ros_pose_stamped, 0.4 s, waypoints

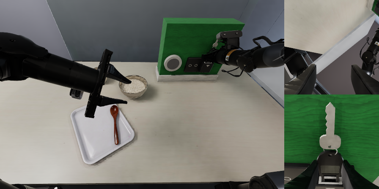R 527 -348 185, 93 1 -37, 2 -100 2, 31. L 216 45 233, 16 -84 -52, 77 -23 60, 47. Camera -18 -1 459, 70 -2 -71, 0 -100 2
right_pose: {position: {x: 0.5270, y: -0.3477, z: 0.1853}, orientation: {x: 0.829, y: 0.017, z: 0.559, w: 0.003}}
right_gripper: {position: 0.0311}
left_pose: {position: {x: 0.2157, y: 0.0451, z: 0.2331}, orientation: {x: 0.770, y: 0.409, z: -0.147, w: 0.466}}
left_gripper: {position: 0.0473}

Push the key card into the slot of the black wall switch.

right_pose: {position: {x: 0.5280, y: -0.3503, z: 0.1619}, orientation: {x: 0.836, y: 0.002, z: 0.548, w: -0.018}}
right_gripper: {position: 0.0000}
left_pose: {position: {x: 0.2156, y: 0.0452, z: 0.2331}, orientation: {x: 0.771, y: 0.409, z: -0.147, w: 0.466}}
left_gripper: {position: 0.0478}
